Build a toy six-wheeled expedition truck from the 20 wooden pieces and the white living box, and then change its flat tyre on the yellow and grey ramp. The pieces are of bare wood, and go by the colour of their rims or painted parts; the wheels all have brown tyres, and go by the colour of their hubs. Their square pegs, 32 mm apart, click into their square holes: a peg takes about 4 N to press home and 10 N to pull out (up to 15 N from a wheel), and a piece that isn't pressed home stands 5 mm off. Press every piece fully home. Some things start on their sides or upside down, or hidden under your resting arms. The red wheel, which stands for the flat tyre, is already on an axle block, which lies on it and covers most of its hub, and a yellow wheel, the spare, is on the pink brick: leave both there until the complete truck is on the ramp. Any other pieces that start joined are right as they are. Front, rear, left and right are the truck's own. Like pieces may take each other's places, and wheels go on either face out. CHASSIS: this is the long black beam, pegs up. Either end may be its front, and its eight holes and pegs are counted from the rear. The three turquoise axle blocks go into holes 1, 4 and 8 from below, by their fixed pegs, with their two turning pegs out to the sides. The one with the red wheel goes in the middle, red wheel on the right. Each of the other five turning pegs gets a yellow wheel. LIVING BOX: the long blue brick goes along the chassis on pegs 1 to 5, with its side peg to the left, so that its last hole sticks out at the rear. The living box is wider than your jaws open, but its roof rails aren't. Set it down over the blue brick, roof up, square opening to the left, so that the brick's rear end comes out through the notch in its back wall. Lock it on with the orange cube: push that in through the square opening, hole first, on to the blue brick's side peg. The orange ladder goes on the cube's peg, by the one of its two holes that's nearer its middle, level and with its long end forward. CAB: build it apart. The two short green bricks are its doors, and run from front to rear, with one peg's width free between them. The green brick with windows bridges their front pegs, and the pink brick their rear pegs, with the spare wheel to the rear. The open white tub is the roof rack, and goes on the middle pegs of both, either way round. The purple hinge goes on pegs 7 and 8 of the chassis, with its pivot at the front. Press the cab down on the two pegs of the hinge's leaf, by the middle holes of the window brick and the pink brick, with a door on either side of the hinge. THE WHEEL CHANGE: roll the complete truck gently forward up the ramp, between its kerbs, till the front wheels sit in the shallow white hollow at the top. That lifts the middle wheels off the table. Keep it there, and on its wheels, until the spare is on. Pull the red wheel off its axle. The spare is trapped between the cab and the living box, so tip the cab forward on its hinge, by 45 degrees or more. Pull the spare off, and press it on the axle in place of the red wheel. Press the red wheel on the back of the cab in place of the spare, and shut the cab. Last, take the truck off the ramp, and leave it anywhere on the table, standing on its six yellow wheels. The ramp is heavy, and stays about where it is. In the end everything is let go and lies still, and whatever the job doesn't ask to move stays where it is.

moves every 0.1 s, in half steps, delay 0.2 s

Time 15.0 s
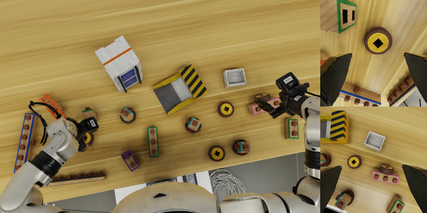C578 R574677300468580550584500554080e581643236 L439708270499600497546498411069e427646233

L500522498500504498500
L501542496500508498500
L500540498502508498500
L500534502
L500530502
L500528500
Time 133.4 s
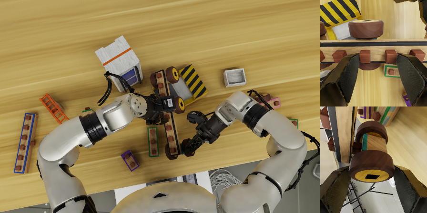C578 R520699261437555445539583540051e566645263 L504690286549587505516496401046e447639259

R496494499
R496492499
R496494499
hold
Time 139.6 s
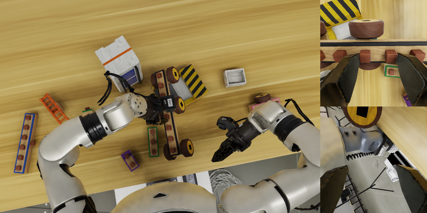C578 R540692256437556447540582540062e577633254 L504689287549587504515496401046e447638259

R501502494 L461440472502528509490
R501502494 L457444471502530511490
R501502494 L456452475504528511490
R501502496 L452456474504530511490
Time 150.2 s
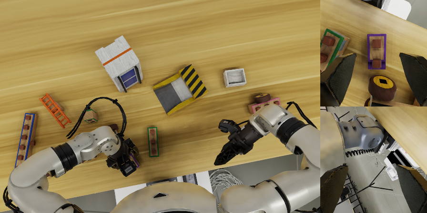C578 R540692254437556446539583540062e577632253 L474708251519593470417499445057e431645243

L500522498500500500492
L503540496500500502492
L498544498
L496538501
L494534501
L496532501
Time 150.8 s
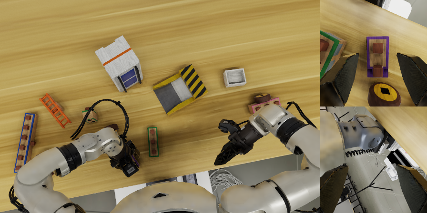C578 R540692254437556446539583540062e577632253 L475713250519593469417498445050e433647243

L496522501
L496518501
L496518499
L496522499
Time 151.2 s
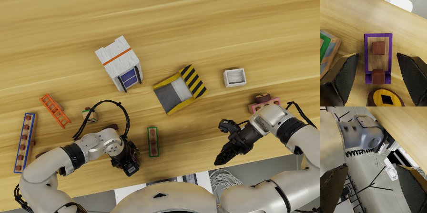C578 R540692254437556446539583540062e577632253 L475718251519593469417498444050e435650244

L496522499
L496522499
L496516499
L496510499
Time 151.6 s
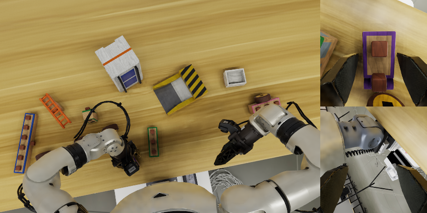C578 R540692254437556446539583540062e577632253 L475720251519593469417498444050e436651244

L496506497
L496504497
L496504497
L498504498
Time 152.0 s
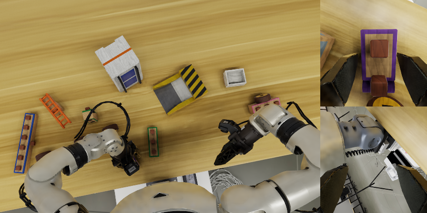C578 R540692254437556446539583540062e577632253 L475722251519593469417498444050e436652244

hold
hold
L498502500500500500460
L498502500500500500460
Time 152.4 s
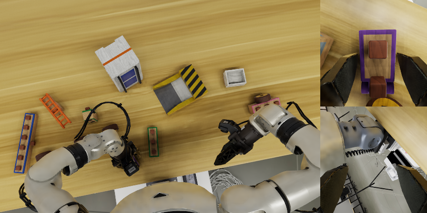C578 R540692254437556446539583540062e577632253 L475722250518593469417498445050e436652244

L502502502502500498465
L502502502502498498470
L502502502502498500470
L504502503500498500470
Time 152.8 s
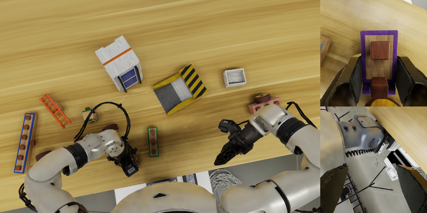C578 R540692254437556446539583540062e577632253 L474722250518593469416498446031e436652244

hold
hold
hold
hold
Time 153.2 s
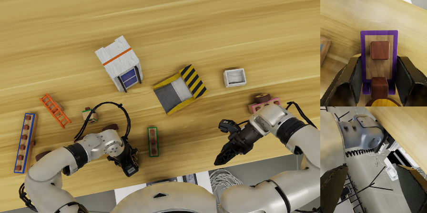C578 R540692254437556446539583540062e577632253 L474722250518593468416498447031e436652244

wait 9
L504472503
L504444503
L532420502499492494490
L562418506498486491490
L580434507498480491490
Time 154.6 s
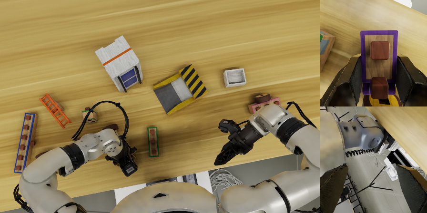C578 R540692254437556446539583540062e577632253 L475715251518594470417498444031e435649244

L581448512498476491490
L581458512495474493490
L551470512497480495490
L549470511497478495490
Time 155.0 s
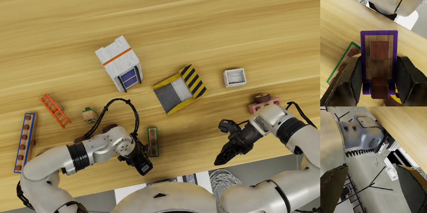C578 R540692254437556446539583540062e577632253 L489706252527592471425501434031e437649247

L559466513497472493490
L565466512497472493490
L560464518497466493490
L558464517495460493490
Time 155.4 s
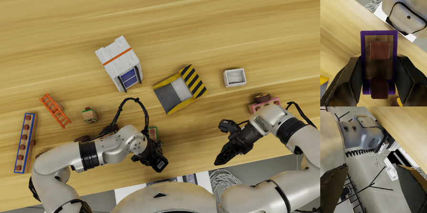C578 R540692254437556446539583540062e577632253 L499701253533590473435501424031e441651250

L548464515495456493490
L532468512493454495490
L510474510495454495490
L497478506495454495490
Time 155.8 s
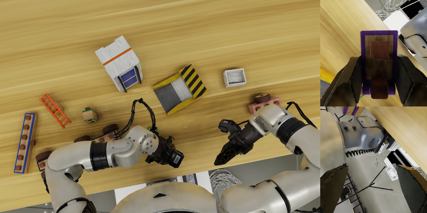C578 R540692254437556446539583540062e577632253 L507697255541589478452500412031e446654251

L473484501496456497490
L455486500496456499490
L438490496498462500490
L430492495498466498490
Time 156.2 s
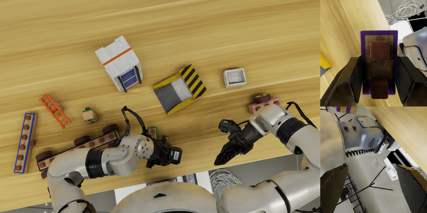C578 R540692254437556446539583540062e577632253 L504695255547588488483496402031e443657245

L436492494500472498490
L440492495502478498490
L436492494504482499490
L428496492502482498490
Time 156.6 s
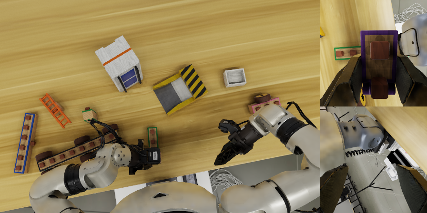C578 R540692254437556446539583540062e577632253 L493696253547588495502493400031e435657235

L460492496505490497490
L459490500505492497490
L445494498504492499490
L426498494502488502490
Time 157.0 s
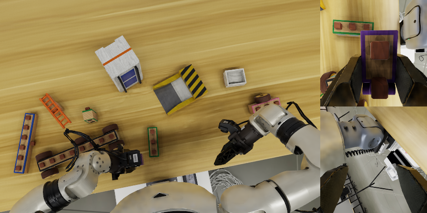C578 R540692254437556446539583540062e577632253 L481696252546589500513493401031e427653223

L457494502504492499490
L455492503504494499490
L441496499504492499490
L422498495504488503490
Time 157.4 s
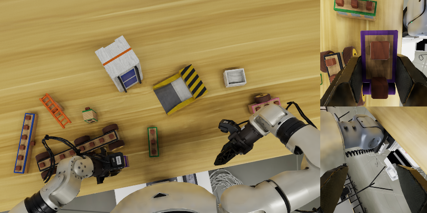C578 R540692254437556446539583540062e577632253 L470697250545589503520494402031e423644213

L454494505506494499490
L453492511508494500490
L440496505504492501490
L421498497502490502490
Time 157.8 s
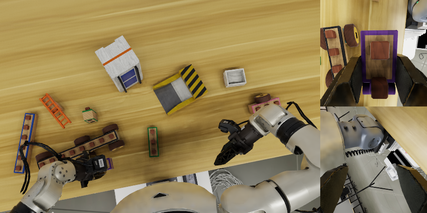C578 R540692254437556446539583540062e577632253 L459697248543590506525494403031e422636208

L448494506506494501490
L446494508506496501490e502486490
L436496504506494503490e502492490
L421498499503492505490
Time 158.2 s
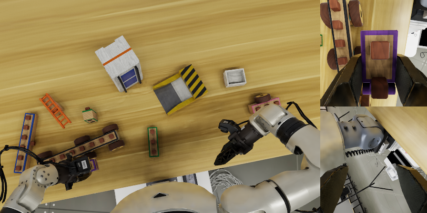C578 R540692254437556446539583540062e577632253 L448698248542590509530496405031e422630205

L440494505503496505490
L450494507
L455496500501498504490
L456498498
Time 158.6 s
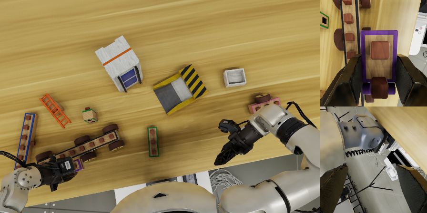C578 R540692254437556446539583540062e577632253 L437698247540591512534497406031e422630204

L462498499
L467498502502498502490
L474500497
L479500494
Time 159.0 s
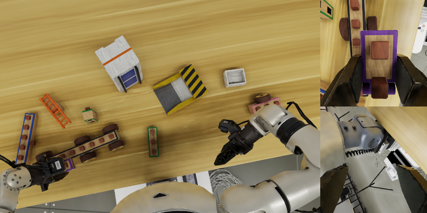C578 R540692254437556446539583540062e577632253 L432698248539591513535498407031e422631204

L478498496499498504490
L478498498
L478498498
L484496499
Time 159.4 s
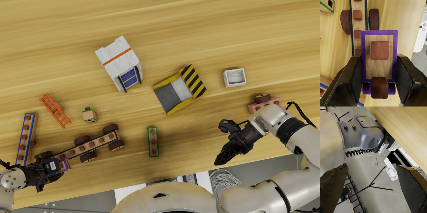C578 R540692254437556446539583540062e577632253 L428698247538592513537498407031e422632204

L491498496
L494498499
L494498499
L496498497
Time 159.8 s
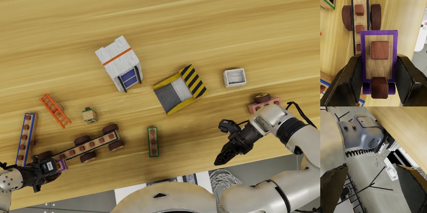C578 R540692254437556446539583540062e577632253 L426698247537592514537499407031e422632204

L496496497
L496496501
L497496504
hold
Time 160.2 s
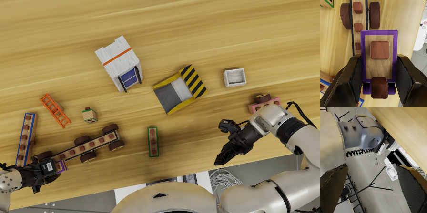C578 R540692254437556446539583540062e577632253 L426698247537592513537499407031e422632204

hold
hold
L483504505
L465508512500500502490
L470510506
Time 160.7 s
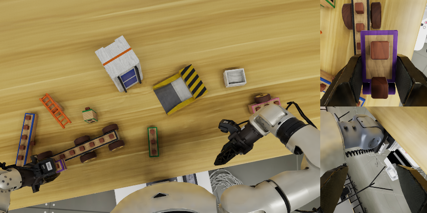C578 R540692254437556446539583540062e577632253 L425698248537592514537499407031e422633204

L470514496493500503490
L472514499494500501490
L469512504
L479512494495500503490
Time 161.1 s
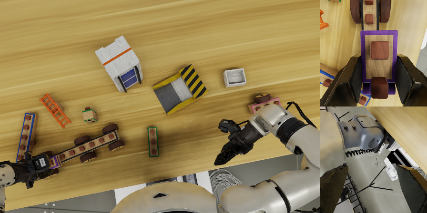C578 R540692254437556446539583540062e577632253 L420699251536592515537500407031e422637206

L485514493
L491514496
L488514500
L492512498
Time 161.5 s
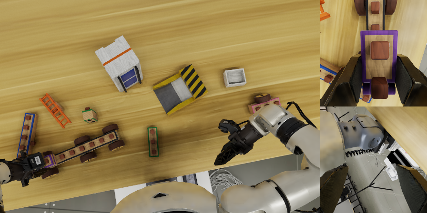C578 R540692254437556446539583540062e577632253 L417701251536592514537500407031e422641209

L496514497
L499516496
L500516498
L500510500
